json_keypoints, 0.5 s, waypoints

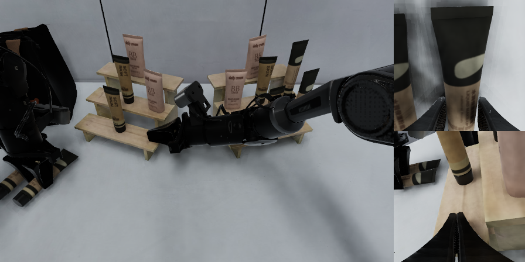R 435 68 54, 17 94 -29, 91 -26 -31, 0. L 352 279 17, -22 -5 -97, -37 -92 13, 28. Camera 29 -13 439, 74 -2 -68, -1 -100 1
{"right": {"points": [414.8, -45.6, 88.5, 426.1, 70.1, 57.3, 444.3, 64.9, 51.0]}, "left": {"points": [378.2, 285.0, 134.0, 342.6, 256.7, 20.3, 360.7, 301.2, 13.9]}}

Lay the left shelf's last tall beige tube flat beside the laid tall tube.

{"right": {"points": [413.3, -47.3, 80.0, 425.2, 67.2, 44.7, 443.4, 61.7, 38.4]}, "left": {"points": [378.3, 284.8, 145.3, 339.9, 249.6, 32.6, 363.5, 307.8, 24.2]}}
